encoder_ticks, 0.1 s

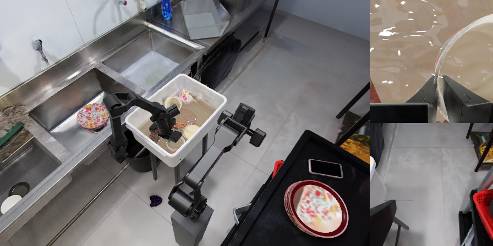R joints 0 69 74 -45 0 0, 350 -234 284, 76 -1 -65, -1 -100 0, 86. L joints -18 100 43 -29 13 -22, 238 110 -32, 0 -23 -97, 6 -97 23, 3. Camera -224 -353 1062, 46 34 -82, 60 -80 0
2043,2837,2888,1538,2050,2049,86,1838,3182,2534,1718,2194,1793,3

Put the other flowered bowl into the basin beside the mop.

2043,2837,2888,1538,2050,2049,86,1836,3171,2537,1703,2187,1791,0
